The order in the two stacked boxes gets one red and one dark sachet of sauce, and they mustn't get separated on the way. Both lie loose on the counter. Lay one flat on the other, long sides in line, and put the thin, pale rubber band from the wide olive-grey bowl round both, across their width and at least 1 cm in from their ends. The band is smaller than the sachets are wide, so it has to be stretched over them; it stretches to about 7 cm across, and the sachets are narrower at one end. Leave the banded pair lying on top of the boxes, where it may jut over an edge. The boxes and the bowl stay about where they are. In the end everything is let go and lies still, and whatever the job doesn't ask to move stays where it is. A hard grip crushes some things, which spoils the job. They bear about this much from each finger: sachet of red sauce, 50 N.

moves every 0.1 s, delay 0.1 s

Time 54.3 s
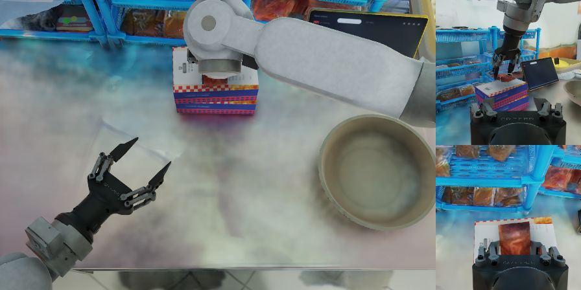C570 R503684365501590543600499498057e585602292 L477674312559521578580500440075e360613218

R500505504 L494502500
R500507504 L498502499
R500508503 L500501499
R501506503 L500501500
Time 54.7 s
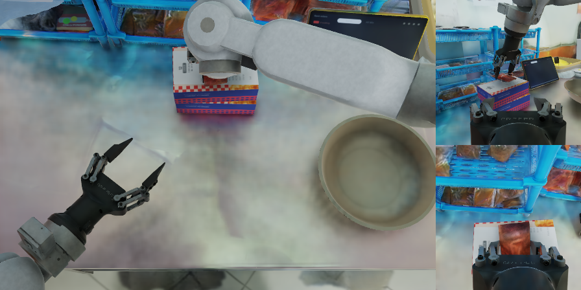C570 R503686366501590543600499498057e584602293 L476674312559522578580500440075e360611217

R501505502e498497500
R501506503e498497500
R501504503
R501502503
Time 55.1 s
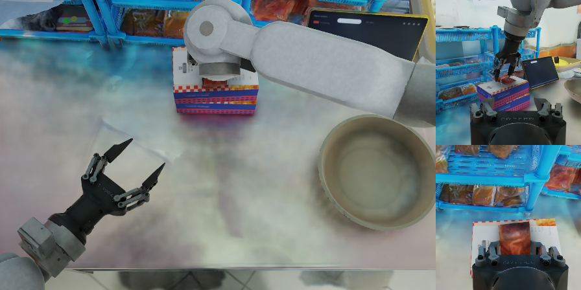C570 R503688367501590543600499499057e584602293 L475674312559522578580500440075e360611217

R500501502
R500501502
R501501502
R501501502
R501501502
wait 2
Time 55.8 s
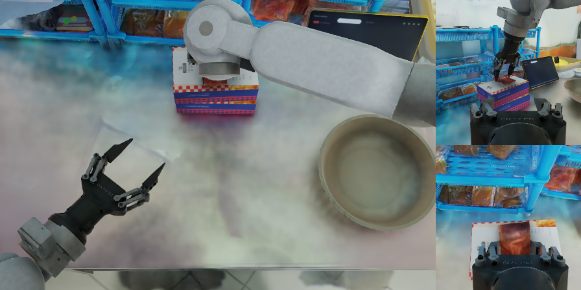C570 R503689367502590543600499498057e583602293 L475674312559522578580500440075e360611217

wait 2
R500502500
R500503500
R500504500
R500504500
R500505500
